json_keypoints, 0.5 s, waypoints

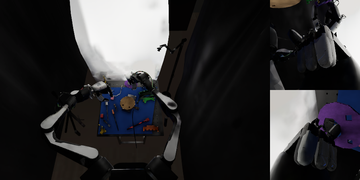R 585 -8 103, -36 40 -84, -89 -41 19, 40, tips 46 106 67, 49 41 73, 27 75 4, 40 74 -11, 54 71 -26. L 438 155 171, -52 -77 -38, 74 -62 24, 25, tips 30 -100 71, 28 -52 73, 13 -73 13, 26 -76 -3, 41 -77 -15. Camera -139 -24 1206, 53 0 -85, 0 -100 0
{"right": {"points": [628.0, -56.3, 204.5, 611.6, 4.0, 97.9, 558.4, -20.3, 108.9], "thumb": [46.3, 106.4, 67.2], "index": [49.2, 41.3, 73.3], "middle": [27.2, 74.8, 3.5], "ring": [40.2, 74.4, -10.9], "little": [53.9, 71.0, -25.8]}, "left": {"points": [500.2, 247.0, 216.1, 454.6, 141.0, 176.2, 421.2, 168.9, 165.4], "thumb": [30.1, -100.4, 71.0], "index": [28.2, -51.8, 73.4], "middle": [13.2, -72.9, 13.4], "ring": [26.3, -76.2, -2.5], "little": [41.4, -76.9, -14.5]}}

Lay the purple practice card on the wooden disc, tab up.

{"right": {"points": [549.8, -98.6, 234.2, 525.8, 0.0, 169.3, 506.8, -3.1, 174.7], "thumb": [46.3, 106.6, 67.2], "index": [49.1, 41.1, 73.3]}, "left": {"points": [383.6, 197.2, 253.9, 396.6, 78.1, 228.0, 358.6, 91.3, 197.4], "index": [28.2, -52.2, 73.3]}}
